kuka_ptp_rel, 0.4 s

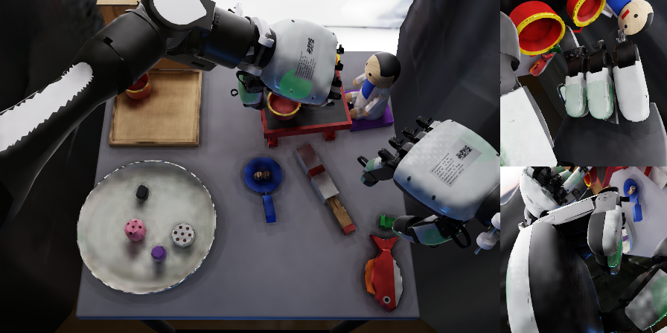R joints -58 -31 42 -5 54 -59, 364 -173 129, -20 69 -69, -76 -55 -33, 50, tips 36 107 76, 38 33 83, 11 74 12, 24 73 -4, 37 72 -19. L joints 6 -100 112 119 -58 -17, 518 -50 112, -34 0 -94, 0 -100 0, 45, tips 49 -109 61, 49 -38 65, 29 -76 1, 46 -71 -7, 57 -73 -27. Camera 149 0 702, 41 0 -91, 0 -100 0

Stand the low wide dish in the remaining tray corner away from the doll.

R: GRIP(55.5)
L: PTP_REL {A1 1.65, A2 -0.09, A3 0.13, A4 -1.24, A5 0.69, A6 1.75}
L: GRIP(34.3)
